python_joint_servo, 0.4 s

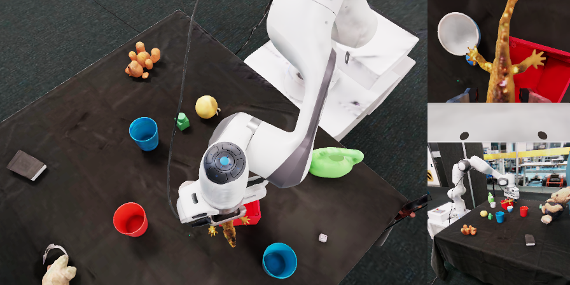R joints 9 17 9 -111 -3 128 -2, 588 179 98, 0 0 -100, -91 41 0, 56. Camera 739 318 851, -30 -33 -89, -74 67 0
arm.servo_j([0.150, 0.296, 0.155, -1.931, -0.052, 2.242, -0.027])
arm.gripper.move(0.056)

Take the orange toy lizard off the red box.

arm.servo_j([0.150, 0.288, 0.154, -1.951, -0.050, 2.252, -0.020])
arm.gripper.move(0.038)
